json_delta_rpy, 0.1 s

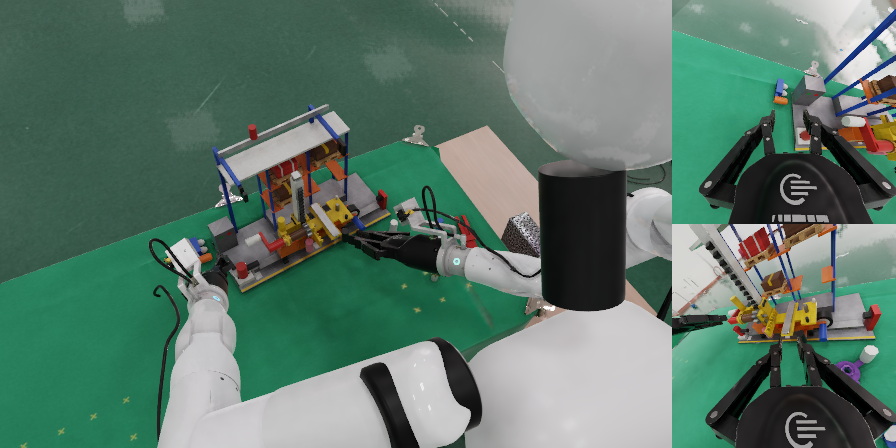R 508 5 103, 77 46 -44, 31 -88 -37, 27. L 590 327 88, 75 -13 -64, 9 -95 30, 50. Camera -133 351 1196, 52 -24 -82, -42 -91 0

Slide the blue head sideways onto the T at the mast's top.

{"right": {"position": {"x": 4.5, "y": -2.1, "z": -6.0}, "rotation": {"roll": -3.6, "pitch": -0.2, "yaw": 0.8}}, "left": {"position": {"x": 4.7, "y": 3.1, "z": -11.5}, "rotation": {"roll": 3.4, "pitch": 1.2, "yaw": -0.6}, "grip": 0.51}}
